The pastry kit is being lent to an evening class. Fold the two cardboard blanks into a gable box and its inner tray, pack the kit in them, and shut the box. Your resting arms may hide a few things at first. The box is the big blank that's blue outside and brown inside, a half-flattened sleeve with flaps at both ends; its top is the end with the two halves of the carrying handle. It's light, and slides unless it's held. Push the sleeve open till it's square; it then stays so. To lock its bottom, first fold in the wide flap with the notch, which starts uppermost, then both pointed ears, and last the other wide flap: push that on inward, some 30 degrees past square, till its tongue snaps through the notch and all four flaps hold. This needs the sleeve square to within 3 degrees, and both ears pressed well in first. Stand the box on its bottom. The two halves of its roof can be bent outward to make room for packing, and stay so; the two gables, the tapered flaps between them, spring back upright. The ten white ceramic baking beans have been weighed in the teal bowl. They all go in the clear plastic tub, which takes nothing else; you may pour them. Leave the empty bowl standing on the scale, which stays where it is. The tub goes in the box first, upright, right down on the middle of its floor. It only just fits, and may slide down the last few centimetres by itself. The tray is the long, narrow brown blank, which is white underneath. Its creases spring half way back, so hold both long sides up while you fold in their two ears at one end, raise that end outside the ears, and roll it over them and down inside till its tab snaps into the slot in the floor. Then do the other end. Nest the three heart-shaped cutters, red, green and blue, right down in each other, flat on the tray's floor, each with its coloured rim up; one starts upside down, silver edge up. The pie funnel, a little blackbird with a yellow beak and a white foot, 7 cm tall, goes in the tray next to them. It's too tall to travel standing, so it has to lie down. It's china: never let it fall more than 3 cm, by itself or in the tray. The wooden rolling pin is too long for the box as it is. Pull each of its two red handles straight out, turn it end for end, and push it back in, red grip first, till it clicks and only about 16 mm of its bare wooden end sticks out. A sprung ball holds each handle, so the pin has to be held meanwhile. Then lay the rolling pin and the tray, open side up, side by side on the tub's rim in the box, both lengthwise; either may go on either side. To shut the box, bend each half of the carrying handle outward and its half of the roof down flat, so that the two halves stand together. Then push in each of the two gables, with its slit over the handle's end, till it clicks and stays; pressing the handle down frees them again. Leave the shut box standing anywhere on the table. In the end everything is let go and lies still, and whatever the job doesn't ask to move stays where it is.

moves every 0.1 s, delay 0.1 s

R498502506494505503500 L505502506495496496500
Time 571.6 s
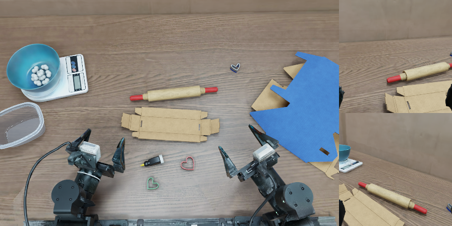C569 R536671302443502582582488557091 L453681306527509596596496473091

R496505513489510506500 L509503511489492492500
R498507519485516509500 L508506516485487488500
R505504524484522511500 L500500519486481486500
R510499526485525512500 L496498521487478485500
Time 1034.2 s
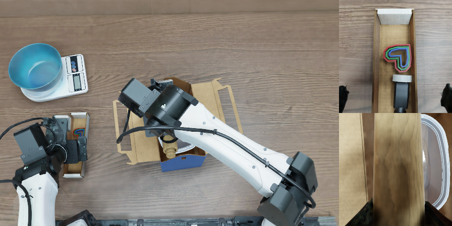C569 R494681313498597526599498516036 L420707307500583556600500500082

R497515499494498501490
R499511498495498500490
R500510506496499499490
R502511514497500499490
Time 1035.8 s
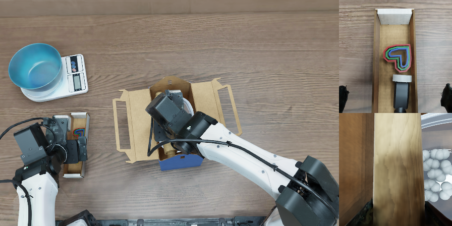C569 R491699318470588537595525518036 L420707307500583556600500500082

R497497501504503509490
R497498502505503510490
R498500502505504510490
R499499501503503508490
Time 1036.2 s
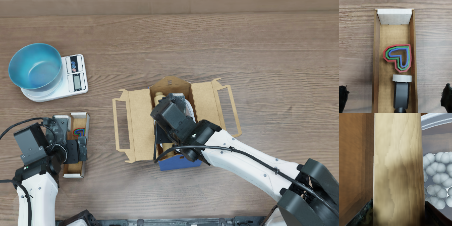C569 R490700319463583543593533518036 L420707307500583556600500500082

R500496500501502505490
R501495500
R501495500
R501495500
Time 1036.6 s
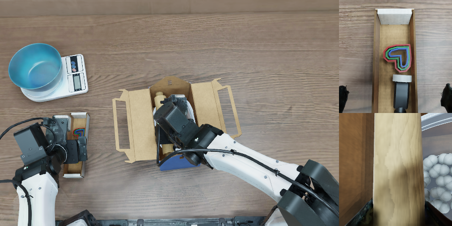C569 R490701319461580545592536517036 L420707307500583556600500500082

R500495500
R500495500
R500496501
R500497501
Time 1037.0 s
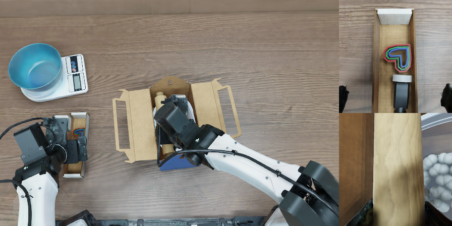C569 R490700319460580545592537516036 L420707307500583556600500500082

hold
hold
hold
R499499500501500500514 L501512500493500500500
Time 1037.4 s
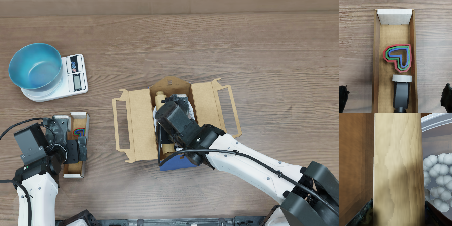C569 R490700319459580545591537516036 L420707307500583556600500500082

R500499500501500500508 L502525501486500499500
L501530499487500500500
R500502499 L498523501493499502500
R501504499 L495513506500499503500
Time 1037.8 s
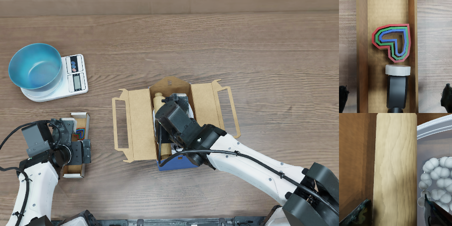C569 R490699319458579545591538517044 L421716306503589545600497500082

R501504499 L497514504501499503500
R498494500500500500500 L499509502
R495484501502500501500 L500504499
R496478502
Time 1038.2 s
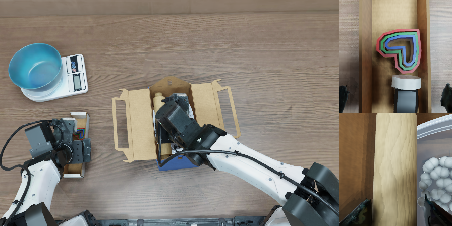C569 R490699319459579545591538517044 L420719307500588547600500500082

R496473504
R498465507503501502500
R500460510503502502500
R507453509503501502500
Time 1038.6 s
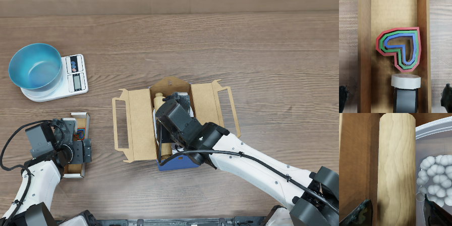C569 R491695318460580544592537516044 L420719307500588547600500500082

R514450509503501502500
R515455509503501503500
R518459508503499506500
R524465506502499508500
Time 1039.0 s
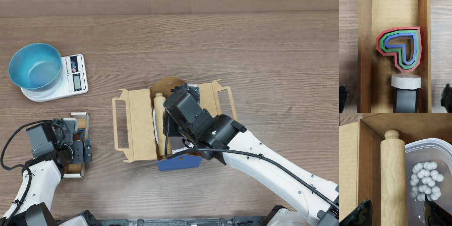C569 R497683320461580546592537512044 L420720307499589546600501501082

R529467504501498509500
R532475500501498513500 L500500501500500500495
R535487498500498516500 L500500501500500500495
R527497496499497514500 L500500501500500500494
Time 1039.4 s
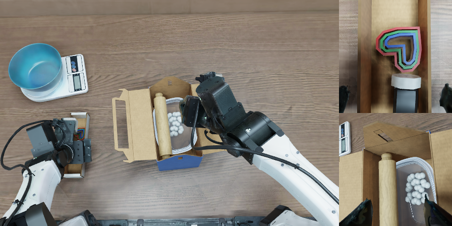C569 R509673323454573551587548509044 L420720307499589546600501501079

R525497496498496516500 L500500501500500500494
R526496496499496519500 L500500501500500500494
R522496495499496517500 L500500501500500500494
R521496494499495518500 L499500500500500500494
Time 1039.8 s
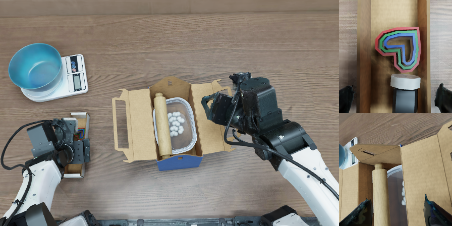C569 R522671325446564555578563504044 L420720307499589546600501501071

R523497496499495520500 L499500500500500500494
R520498496499495517500 L499500500500500500494
R518501495499494518500 L499500500500500500494
R521504496500494520500 L499500500500500500494
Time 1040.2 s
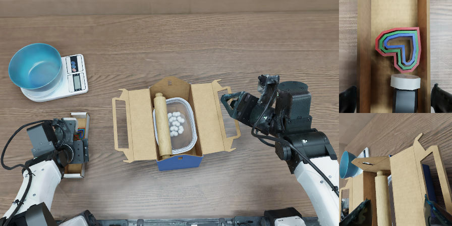C569 R533671326437553557565576501044 L420720307499589546600501501062

R520506496500495519500 L499500500500500500494
R517512495501494519495 L499489503501500500494
R517519497502493519495 L499478505502500501494
R517524497500494518494 L498472507504501501494
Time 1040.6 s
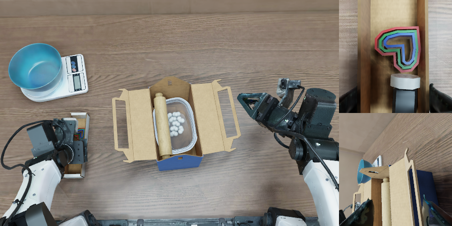C569 R544673327431538561551586504041 L420719306500589545600500501054

R506517494498494513500 L498460511506501502494
R496506493498493509500 L501453512506501502495
R494500495499494506500 L504447512506501502507
R496501497499496504500 L506444511506501502500
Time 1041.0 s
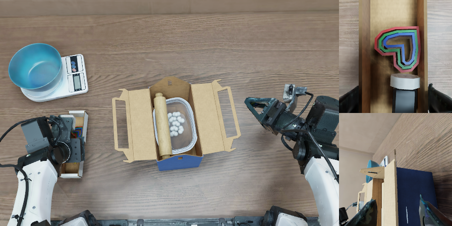C569 R547677327426531560542591506036 L421711306500590544600500500054

R498503498498497503500 L505447510506500502500
R498503498498497503500 L505448509505499502500
R498503498498498502500 L506448508504499501500
R499501499 L506452507504499501500
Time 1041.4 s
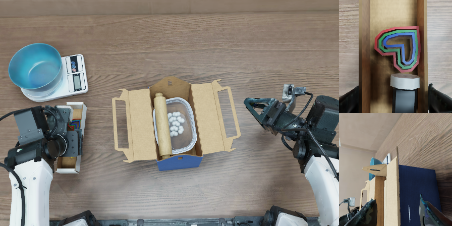C569 R547677327424529558539592506036 L424697307501590544600500499054

L505451508504499501500
L507449506503499501500
L506453507504499501500
L507454507504499501500
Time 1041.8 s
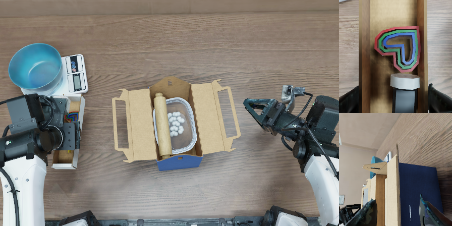C569 R546678326423529557538592505036 L426683308501590544600500498054

L508455505
L508455505503498501500
L516458507503498500500
L524463506502497499500
